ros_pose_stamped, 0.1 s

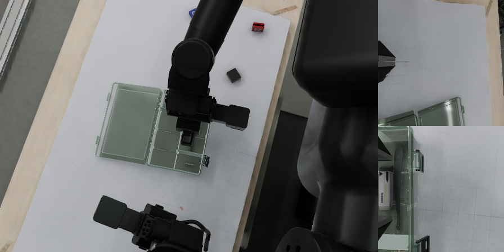R 245 -30 25, -1 0 -100, -9 100 0, 75. L 276 230 150, 37 -3 -93, -8 -100 0, 1. Camera 176 216 1103, 7 -22 -97, -96 -29 0
right_pose: {position: {x: 0.2449, y: -0.0299, z: 0.0252}, orientation: {x: 0.047, y: -0.999, z: 0.001, w: 0.003}}
right_gripper: {position: 0.0745}
left_pose: {position: {x: 0.2762, y: 0.2302, z: 0.1500}, orientation: {x: 0.981, y: -0.041, z: 0.189, w: 0.008}}
left_gripper: {position: 0.0006}

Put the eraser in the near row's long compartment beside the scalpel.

right_pose: {position: {x: 0.2494, y: -0.0316, z: 0.0522}, orientation: {x: 0.043, y: -0.999, z: 0.000, w: 0.001}}
right_gripper: {position: 0.0751}
left_pose: {position: {x: 0.2761, y: 0.2302, z: 0.1499}, orientation: {x: 0.981, y: -0.041, z: 0.189, w: 0.008}}
left_gripper: {position: 0.0000}
